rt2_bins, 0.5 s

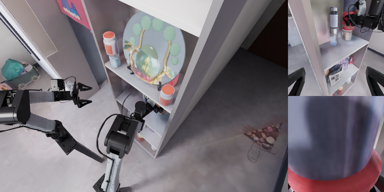R 552 -87 183, 99 -13 0, -13 -99 0, 87. L 275 260 186, 77 -60 -19, -61 -79 1, 98. Camera 138 -305 921, 40 35 -85, 66 -75 0

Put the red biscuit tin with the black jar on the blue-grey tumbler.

0 137 112 128 128 128 149 62 128 128 128 128 128 128 0
